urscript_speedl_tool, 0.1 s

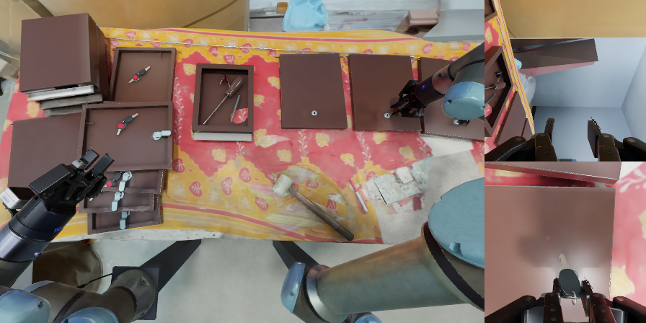R 572 663 320, -1 100 0, -3 0 -100, 26. L -301 398 80, 59 3 80, 2 -100 2, 40. Camera 730, 0 98 19, 100 0 0

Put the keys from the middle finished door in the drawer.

speedl(in_tool([-0.066, -0.032, -0.006, 0.00, 0.00, 0.00]), a=5) # right
rq_move(255) # right
speedl(in_tool([0.000, 0.000, 0.000, 0.00, 0.00, 0.00]), a=5) # left
rq_move(138) # left
